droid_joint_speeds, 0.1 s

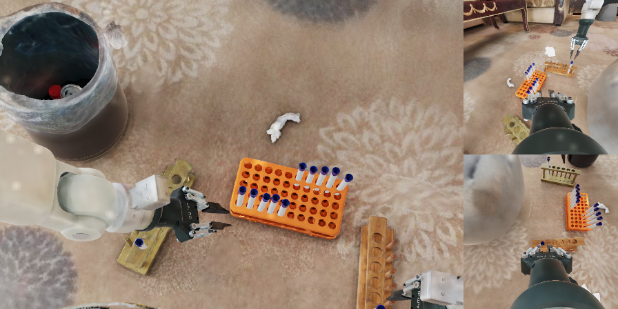R joints -50 36 -13 93 -14 -10 -59, 311 -242 147, -3 33 -94, 99 12 1, 24. L joints -13 -38 105 -104 -61 -6 -10, 359 84 205, 33 -62 -71, -89 -46 -1, 24. Camera 87 -15 1212, 36 12 -92, 31 -95 0

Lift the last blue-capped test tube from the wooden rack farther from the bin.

[0.00, 0.12, -0.06, -0.14, -0.08, 0.03, 0.07, 0.75, 0.00, 0.00, 0.00, 0.00, 0.00, 0.00, 0.00, 0.75]
